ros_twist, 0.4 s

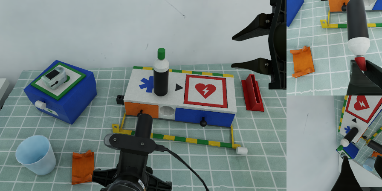R 360 -142 275, 55 53 -64, -78 7 -62, 45. L 231 59 70, 64 -3 -77, -16 -98 -9, 17. Camera 10 22 557, 66 3 -75, 0 -100 -4

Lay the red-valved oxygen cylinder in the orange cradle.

right_twist: {linear: {x: 0.045, y: 0.048, z: -0.010}, angular: {x: 0.26, y: 0.27, z: -0.09}}
right_gripper: {position: 0.045}
left_twist: {linear: {x: -0.033, y: 0.107, z: 0.000}, angular: {x: 0.25, y: 0.01, z: 0.28}}
left_gripper: {position: 0.000}
